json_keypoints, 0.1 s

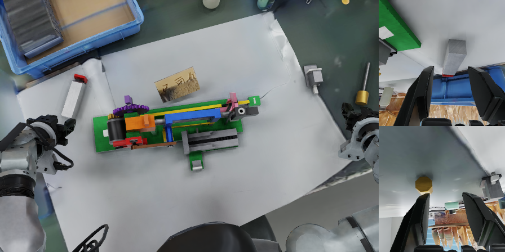R 217 -412 44, 63 -27 -73, 50 86 11, 38. L 383 229 61, 46 -26 -85, 46 89 -2, 39. Camera 155 4 824, 17 -5 -98, -30 -95 0
{"right": {"points": [142.3, -379.4, 131.4, 203.0, -436.9, 40.6, 231.9, -387.4, 46.9]}, "left": {"points": [327.5, 259.8, 162.6, 396.2, 255.2, 59.9, 368.8, 202.4, 61.3]}}

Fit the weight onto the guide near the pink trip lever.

{"right": {"points": [136.9, -388.5, 128.9, 193.7, -452.2, 39.7, 224.5, -403.1, 43.2]}, "left": {"points": [329.5, 264.8, 160.2, 398.3, 260.3, 57.5, 369.5, 207.9, 58.0]}}
